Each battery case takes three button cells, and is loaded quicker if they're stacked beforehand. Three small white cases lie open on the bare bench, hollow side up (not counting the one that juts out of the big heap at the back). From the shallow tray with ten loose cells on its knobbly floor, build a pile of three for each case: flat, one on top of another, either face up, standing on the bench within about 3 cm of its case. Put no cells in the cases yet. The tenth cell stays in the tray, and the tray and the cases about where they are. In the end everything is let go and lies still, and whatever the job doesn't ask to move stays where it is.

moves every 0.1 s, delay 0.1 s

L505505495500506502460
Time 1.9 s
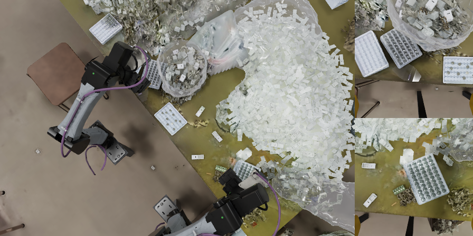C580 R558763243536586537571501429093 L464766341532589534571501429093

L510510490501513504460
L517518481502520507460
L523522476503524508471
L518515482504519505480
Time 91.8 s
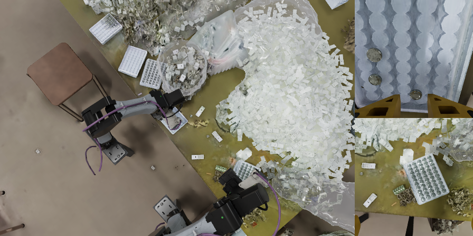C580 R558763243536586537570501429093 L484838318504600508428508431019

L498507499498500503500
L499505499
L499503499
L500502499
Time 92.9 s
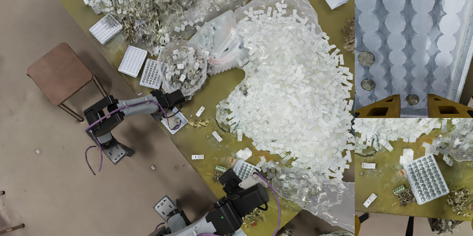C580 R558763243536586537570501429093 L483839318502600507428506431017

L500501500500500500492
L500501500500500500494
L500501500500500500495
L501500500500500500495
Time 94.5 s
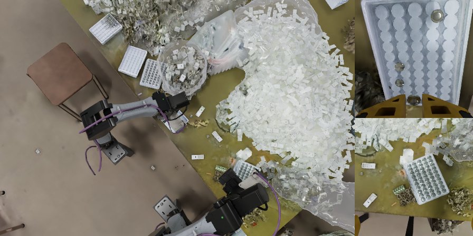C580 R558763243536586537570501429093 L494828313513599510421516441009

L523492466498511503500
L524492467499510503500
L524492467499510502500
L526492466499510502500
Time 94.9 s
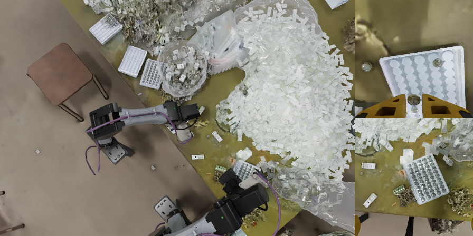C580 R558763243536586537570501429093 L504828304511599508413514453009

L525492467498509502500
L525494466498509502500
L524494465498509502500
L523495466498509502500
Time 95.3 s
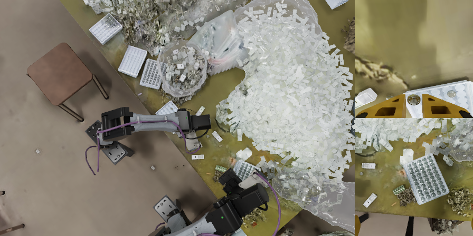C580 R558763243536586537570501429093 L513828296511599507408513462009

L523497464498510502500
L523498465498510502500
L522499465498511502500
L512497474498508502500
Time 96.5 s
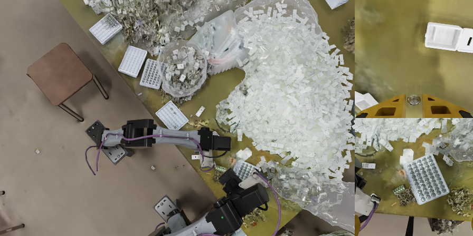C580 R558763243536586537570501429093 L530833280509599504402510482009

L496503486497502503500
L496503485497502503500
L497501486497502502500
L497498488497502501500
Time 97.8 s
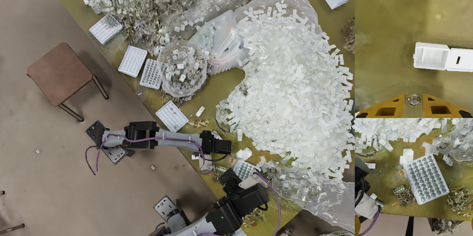C580 R558763243536586537570501429093 L529836276505600501401505484009

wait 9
L499503500500500500500
L498507500500500501500
L497509500501500502500
L497511500
L496514500501500504500
L496517500501500504500
L495518501501500505500
L495518501501501505500
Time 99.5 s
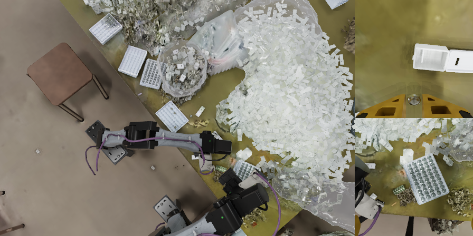C580 R558763243536586537570501429093 L528836276505600501401505484009

L495518501501501504500
L496515501501501504500
L496514500501501503500
L496514501501501503500
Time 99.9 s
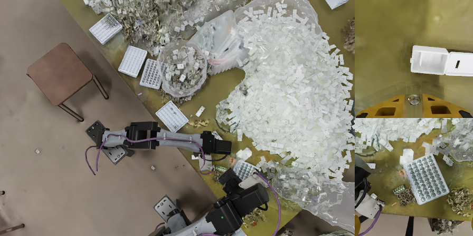C580 R558763243536586537570501429093 L528837276503600501401504484009

L496514501501501503500
L496514501501501503500
L496514501501501503500
L496513501501501503500
L497509501
L500505500
hold
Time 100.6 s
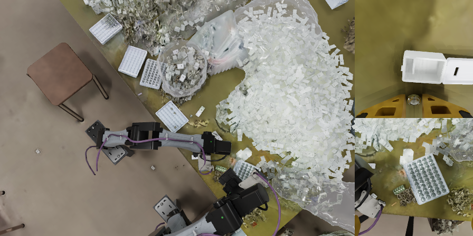C580 R558763243536586537570501429093 L527840276500600502401501484009

hold
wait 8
L501501500500500500514
L501501500500500500509
L502501501500500499505
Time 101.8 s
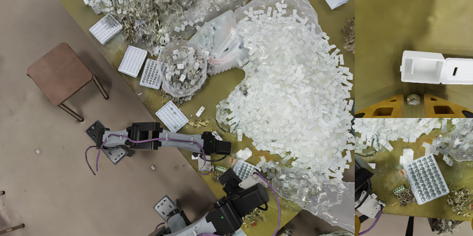C580 R558763243536586537570501429093 L527840276500600502401500484020

L502501501
L501501501
L501501501
L501501501
L503493501500500498500
L504485501500500496500
L504478501500500494500
L505470501500500493500
L501463507500499493500
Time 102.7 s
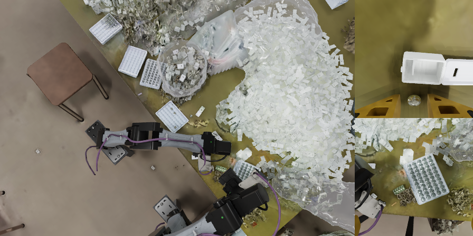C580 R558763243536586537570501429093 L527840276501600502401501484019

L496456513500498493500
L488454524501497493500
L480455534501497493500
L478461539501497494500
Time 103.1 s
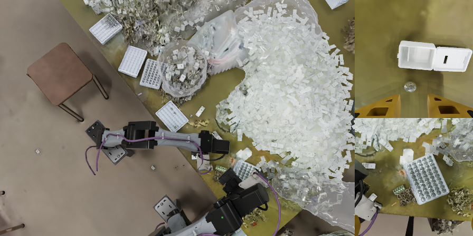C580 R558763243536586537570501429093 L523835279503600502402503482019

L478466541501497494500
L480470539501498493500
L480473537502499493500
L480474539502499493500
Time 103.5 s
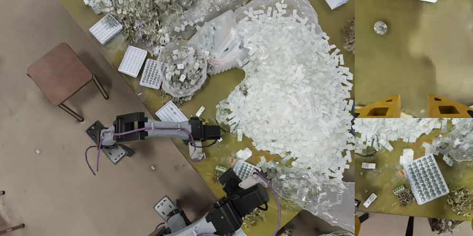C580 R558763243536586537570501429093 L516833289502600502402503478019

L480475540502499492500
L481477539502499493500
L480479539503499493500
L481481538503500493500
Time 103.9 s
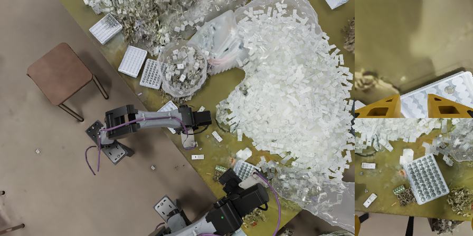C580 R558763243536586537570501429093 L507832302504600502403504475019

L480482537503500493500
L488481527503501493500
L492483523503501493500
L493485519503501493500
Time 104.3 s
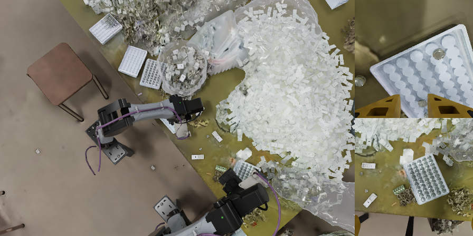C580 R558763243536586537570501429093 L501833310505600503404505473019

L491487520503500494500
L492486520503499494500
L497486515503500494500
L500487511503500495500
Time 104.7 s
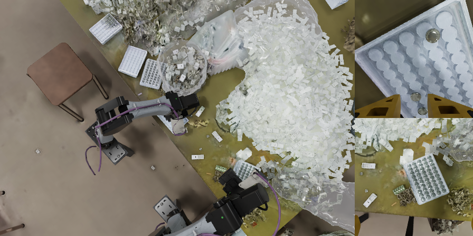C580 R558763243536586537570501429093 L498835315505600503404506473019

L501488509502500496500
L500489509502500497500
L499492509501500498500
L498495508501500499500
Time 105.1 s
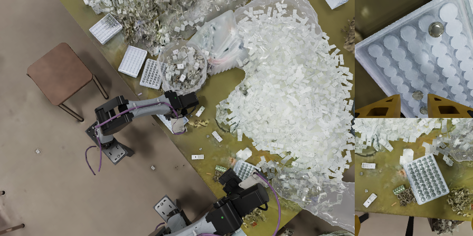C580 R558763243536586537570501429093 L498835315506600504404507474019

L497495507
L497495506
L497495505
L496494505
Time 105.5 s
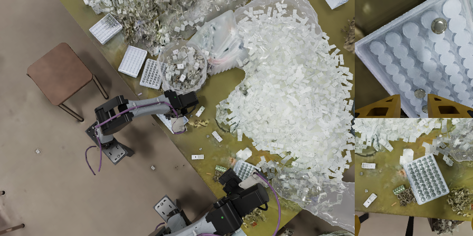C580 R558763243536586537570501429093 L498836316507600504404508474019

L496494505
L497494504
L497494502
L498495501
L499495500
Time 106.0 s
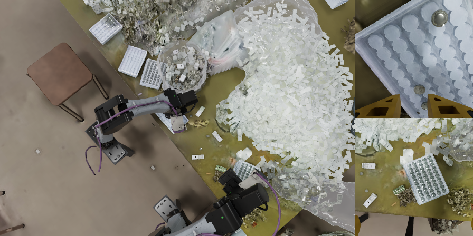C580 R558763243536586537570501429093 L498836317507600504404508474019

L499495500
L499495499
L499495500
L500495500
L501495500
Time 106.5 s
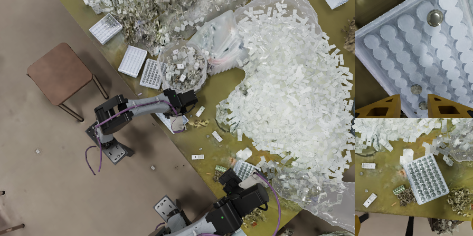C580 R558763243536586537570501429093 L497835317506600504404507474019

L502496501
L502497501
L502499501
L502499501
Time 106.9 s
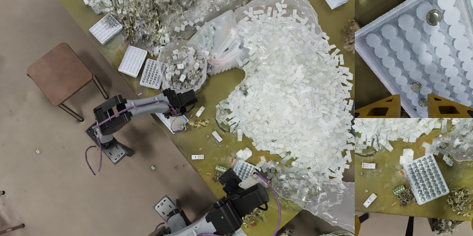C580 R558763243536586537570501429093 L497834317507600504404508474019

L502499501
L502499501
L502499501
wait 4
L500504502499499501500
L500507503499499502500
L499509502498500503500
L497514500498500505500
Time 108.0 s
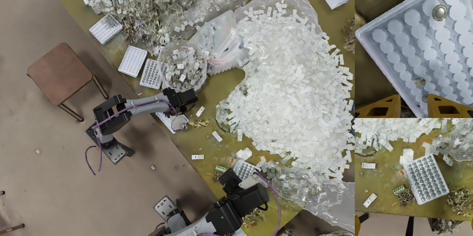C580 R558763243536586537570501429093 L498833318508600505404509473019

L495517498497500506500
L493520497497500507500
L493520496497500507500
L493519496497501507500
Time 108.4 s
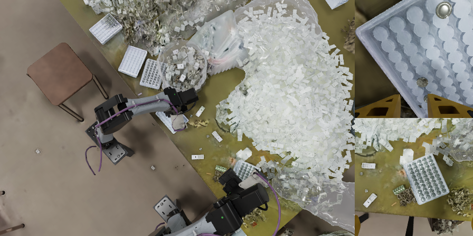C580 R558763243536586537570501429093 L498835318507600504404508473019

L493518496497500507500
L493518496497500506500
L494516497498500506500
L495515497498500505500
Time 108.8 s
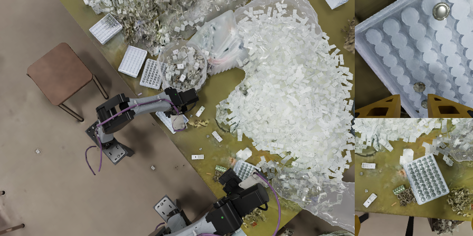C580 R558763243536586537570501429093 L498836318505600503404506473019

L495515497498500505500
L495514497498500505500
L495514497498500505500
L495514497498500505500
L495512497498500504500
L497506497
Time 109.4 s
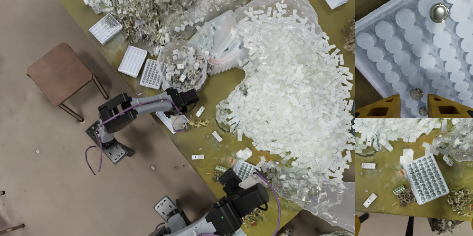C580 R558763243536586537570501429093 L497839318502600502404503473019

L498502498
L499502498
L499501498
L499501499
L499501499
L499501499
L499501499
L498501499
L498501499
L498501499
L498501499
L498501499500500501495
L498501499500500501495
L499501500500500500492
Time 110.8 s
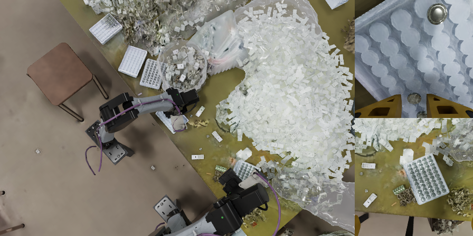C580 R558763243536586537570501429093 L496839318501600502404501473015

L499501500500500500494
L499501500500500500495
L499501499500500500495
L499501499500500500495
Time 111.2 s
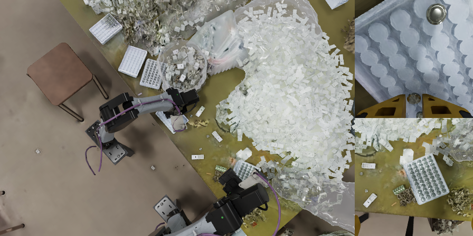C580 R558763243536586537570501429093 L496839318501600501404501473009

L499501500500500500495
L502493501501500498506
L504485502502500495500
L505477502503500493500
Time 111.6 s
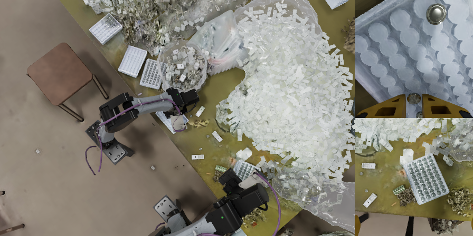C580 R558763243536586537570501429093 L496839318501600501404501473010

L505470502503500492500
L510464496503501492500
L514461490503502493500
L523464479502503494500
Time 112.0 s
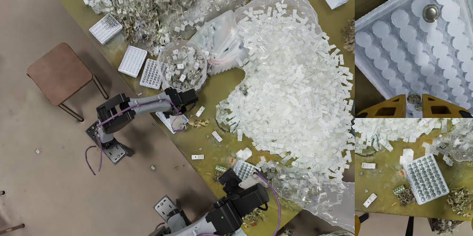C580 R558763243536586537570501429093 L496835317502600502404503474010

L532465471502503494500
L533468470502501494500
L531475470501500495500
L529482469500499497500
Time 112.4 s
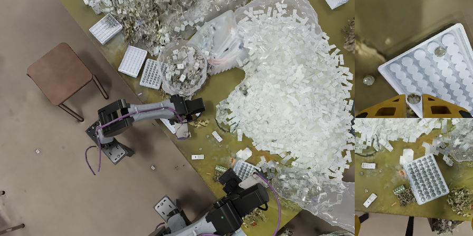C580 R558763243536586537570501429093 L504829307506600503402506480010

L529488469
L530491467500499498500
L531492466
L530491468500499498500
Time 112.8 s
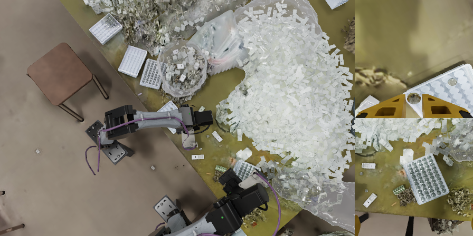C580 R558763243536586537570501429093 L512828296504600502402505482010

L531493467
L531494467500499498500
L529495468
L521494478500499497500
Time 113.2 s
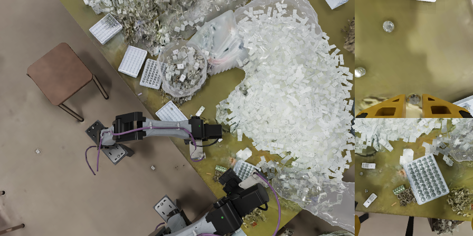C580 R558763243536586537570501429093 L520829285504600502401504485010

L517496482500498497500
L516497485499498497500
L520498484499499497500
L519498484499500497500
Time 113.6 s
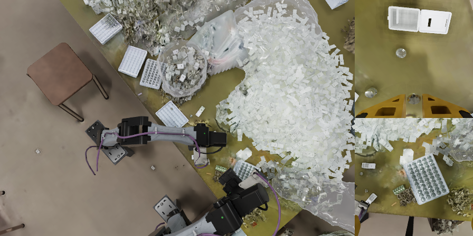C580 R558763243536586537570501429093 L523831281503600502401503485010

L515498488
L511499491500499498500
L509500493
L509501493500499498500
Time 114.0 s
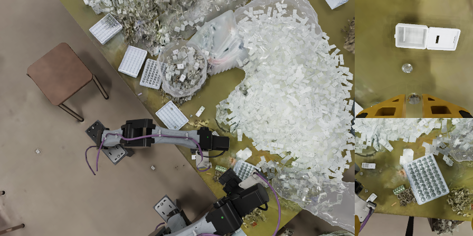C580 R558763243536586537570501429093 L524833279501600502401502485010

L509501493
L510501493500499498500
L510499494
L511498494500499497500
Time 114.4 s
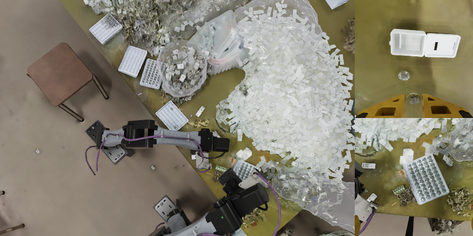C580 R558763243536586537570501429093 L524836278499600502401499485010

L511494495500499496500
L512492495500499495500
L512491495500499495500
L512491495499499495500
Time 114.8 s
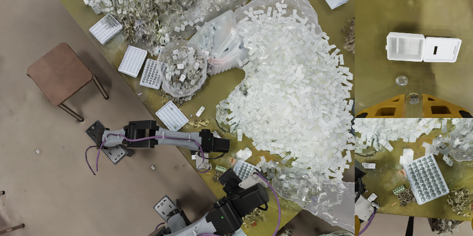C580 R558763243536586537570501429093 L524836278499600502401499485010

L510492496499499496500
L507495498
L504498499
L502499500
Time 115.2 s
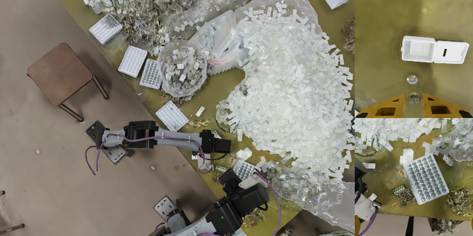C580 R558763243536586537570501429093 L526834277502600502401502484010

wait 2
L500503499
L500506498
L499509498
L500511498500500501500
L499514499
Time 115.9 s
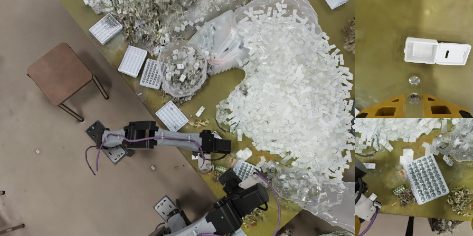C580 R558763243536586537570501429093 L527835277503600502401503484010

L498515500
L499513500
L500510500
L499509500
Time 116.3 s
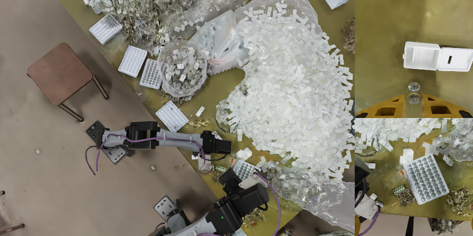C580 R558763243536586537570501429093 L527837276502600502401502484010

L498509500
L498509500
L497509500
L497509500
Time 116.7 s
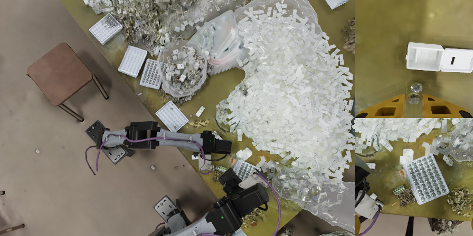C580 R558763243536586537570501429093 L527837276502600502401502484010

L496508500
L497506500
L499503500
hold
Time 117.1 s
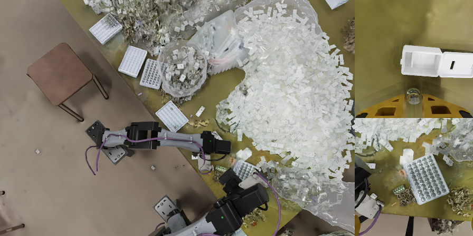C580 R558763243536586537570501429093 L527839277501600502401501484010

hold
hold
hold
L499499500500500500514
L499499500500500500509
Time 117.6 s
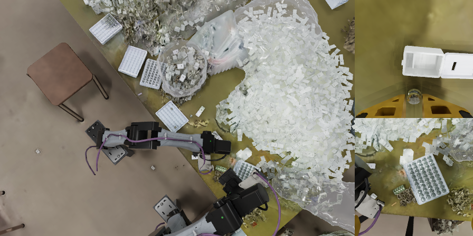C580 R558763243536586537570501429093 L527839276501600502401501484013

hold
hold
hold
hold
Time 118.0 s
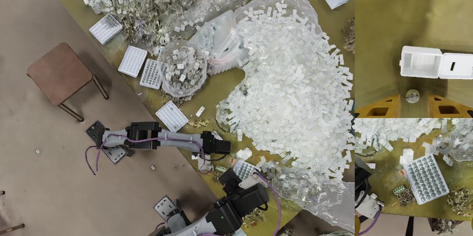C580 R558763243536586537570501429093 L526839276501600502401501484019

hold
L502491500500500498500
L504483499500500495500
L504475499500500494500
L505467500500500493500
L500461505500495492500
L494457510500490492500
L482461520500485493500
L474468528500483495500
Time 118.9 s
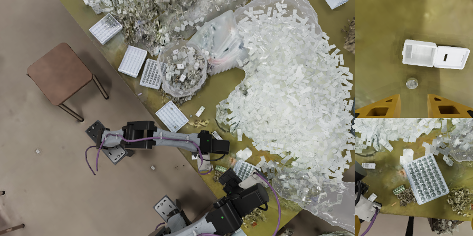C580 R558763243536586537570501429093 L524833276505600501402505479019

L476475530500484495500
L479479534500483494500
L479482534500483493500
L481483531500484493500
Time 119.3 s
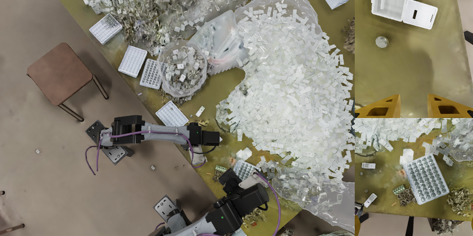C580 R558763243536586537570501429093 L513830285503600502407504464019

L481485532501484492500
L482487531501484491500
L481490530501485492500
L486492528501485492500
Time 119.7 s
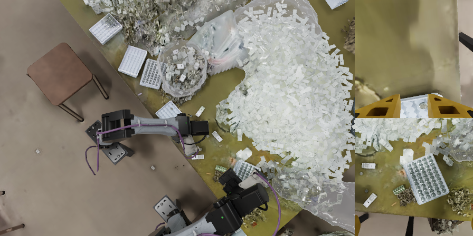C580 R558763243536586537570501429093 L503830293503600502414504450019

L493494524501486491500
L496495520501488492500
L499494516502490492500
L504493513502493493500
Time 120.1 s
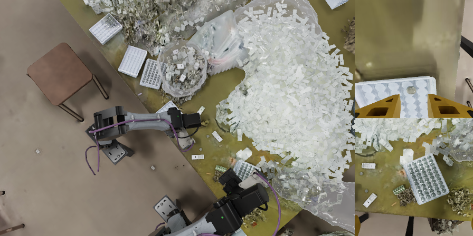C580 R558763243536586537570501429093 L499832297504600503419505441019

L506494511501496494500
L506495511501497495500
L505498511501497497500
L503501509
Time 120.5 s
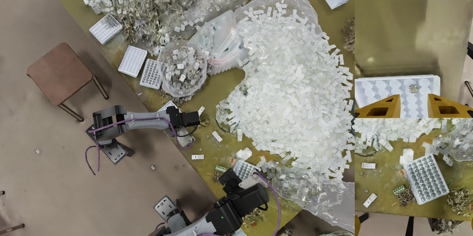C580 R558763243536586537570501429093 L499833299506600503421507438019

L502503509501499499500
L502503509
L502502508
L502501508
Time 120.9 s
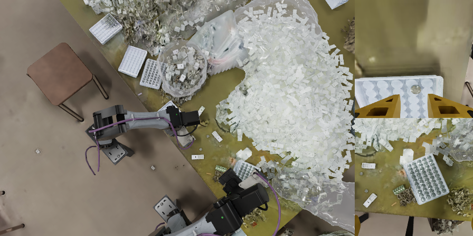C580 R558763243536586537570501429093 L499834299506600503422507438019

L502500508
L502500507
L502500507
L501500506
